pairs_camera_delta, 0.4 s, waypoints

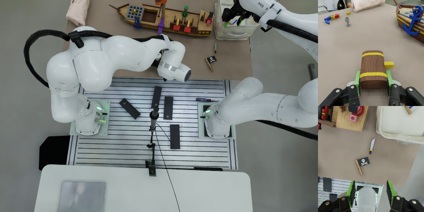R 363 -412 883, -1 25 97, 99 -14 5, 62. L -93 -316 1087, -71 -49 51, 65 -74 21, 47. Camera 1003, 1 -25 -97

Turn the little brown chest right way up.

R: position x=+0 y=+0 z=+0 grip=+1 | L: position x=-9 y=+1 z=+2 rotation rx=-0.1 ry=+4.4 rz=+16.6 grip=-40
